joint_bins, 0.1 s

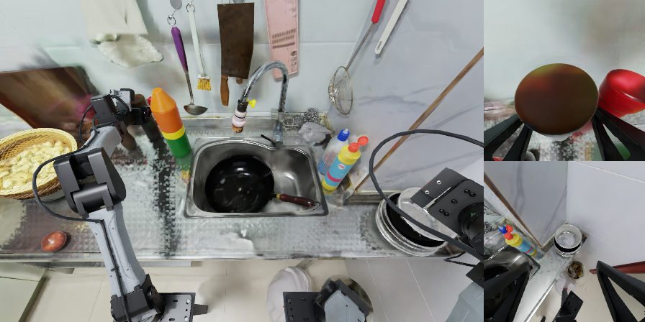R joints -46 52 90 -78 4 4, 128 -382 383, 48 -61 -64, -79 -62 0, 97. L joints 21 142 119 -1 24 8, 666 407 164, 93 -9 -36, -8 -100 3, 79. Camera 2 -18 695, 60 1 -80, 0 -100 -2

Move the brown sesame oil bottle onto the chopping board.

128 128 128 128 128 128 254 131 113 106 135 129 127 208
